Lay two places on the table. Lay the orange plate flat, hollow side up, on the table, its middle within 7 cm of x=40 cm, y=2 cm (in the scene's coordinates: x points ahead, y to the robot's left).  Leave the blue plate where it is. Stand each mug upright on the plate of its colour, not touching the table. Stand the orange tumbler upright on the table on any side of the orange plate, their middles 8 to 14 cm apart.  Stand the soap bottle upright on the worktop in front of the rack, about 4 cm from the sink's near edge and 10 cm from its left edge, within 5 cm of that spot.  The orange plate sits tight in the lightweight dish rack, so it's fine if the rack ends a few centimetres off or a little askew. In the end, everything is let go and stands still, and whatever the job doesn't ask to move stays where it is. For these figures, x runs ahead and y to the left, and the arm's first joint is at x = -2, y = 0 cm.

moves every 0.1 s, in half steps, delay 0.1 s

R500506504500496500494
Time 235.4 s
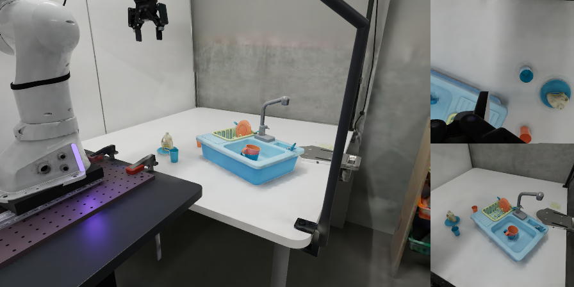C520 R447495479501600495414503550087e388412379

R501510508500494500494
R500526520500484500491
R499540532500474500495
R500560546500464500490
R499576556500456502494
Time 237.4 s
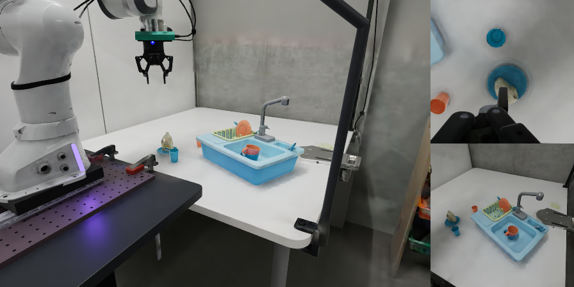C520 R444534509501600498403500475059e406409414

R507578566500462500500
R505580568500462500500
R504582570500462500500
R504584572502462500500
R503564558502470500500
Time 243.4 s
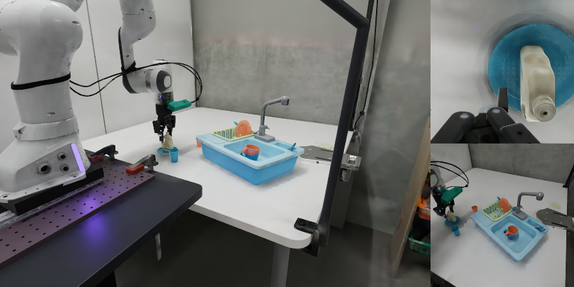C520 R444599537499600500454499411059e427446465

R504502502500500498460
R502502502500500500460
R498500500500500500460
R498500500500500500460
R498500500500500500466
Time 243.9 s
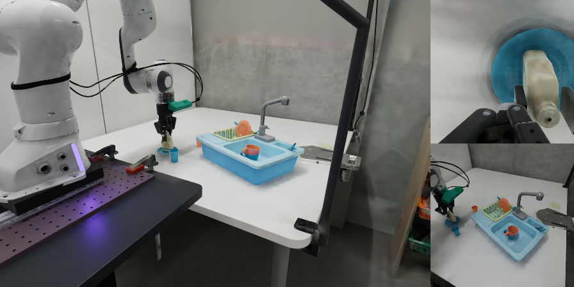C520 R445599537500600500454499411024e427446465

R498500500500500500476
R500500500500500500478
R500500500500500500478
R500500498500500500478
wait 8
R500492500
R500484500
R504462498
R508440495
R523410486500506500490
R536388473498510500490
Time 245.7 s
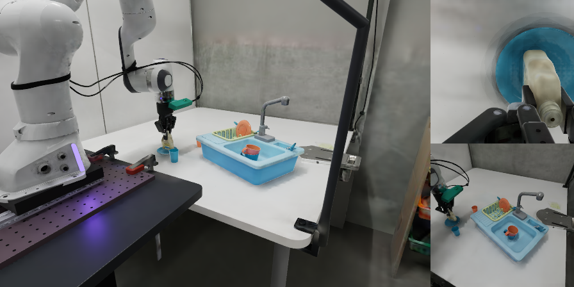C520 R446596539501600501454502411022e427443463

R556374451496516502490
R569368438494520504490
R579368429494522504490
R582372425496524506490
R575392430496522506490
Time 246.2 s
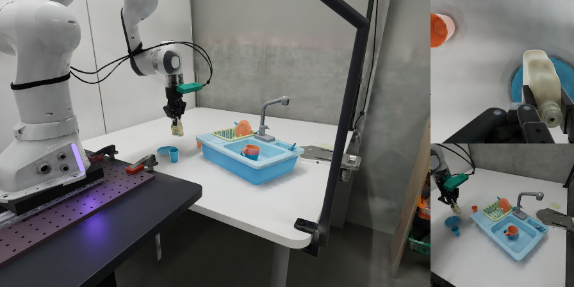C520 R461576533503600501444502417022e428433453

R567412432496520506490
R553432440496518506490
R554454444496518506490
R558468443496520506490
R558476447498518506490
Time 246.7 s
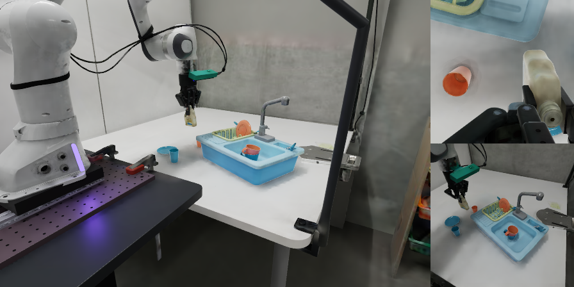C520 R477565524503600501434502424022e430427444

R562488447498520506490
R566498449498520506490
R568504452498520506490
R563514461499518508490
R556522469499516508490
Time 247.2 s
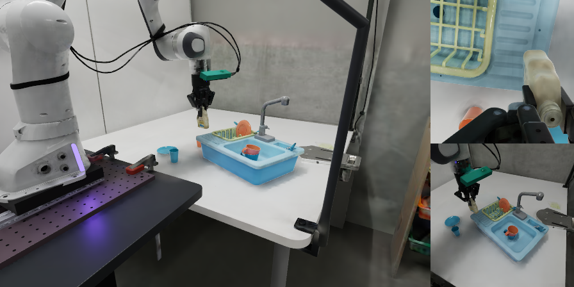C520 R491566514503600500426502433022e434427442

R547526480501514508490
R533522491500510506490
R524522498500508506490
R518520503502506504490
R514518505502506504490
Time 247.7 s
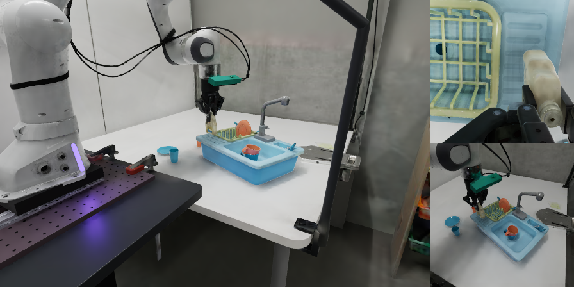C520 R497570510502600498422500438022e438430443

R514518505502504504490
R512514505502504504490
R509514507504504504490
R507516507504504504490
R505514508504502504490
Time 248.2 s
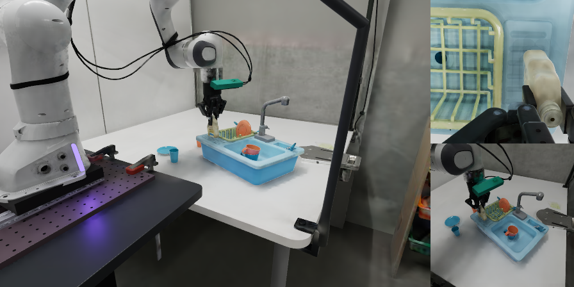C520 R499574509501600498421500439022e439432444

R503512510
R503508510
R503504510
R503500510
R503498510
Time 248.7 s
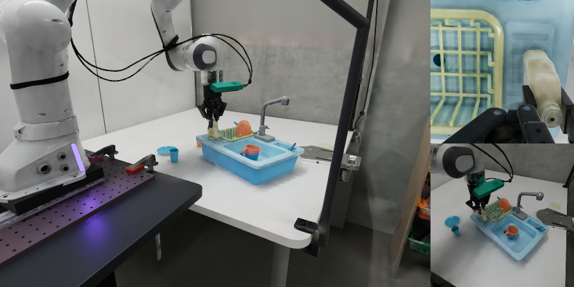C520 R499575509501600498421500439022e440433445

R503498510
R501498508
R498500506
R496500502
R496500500
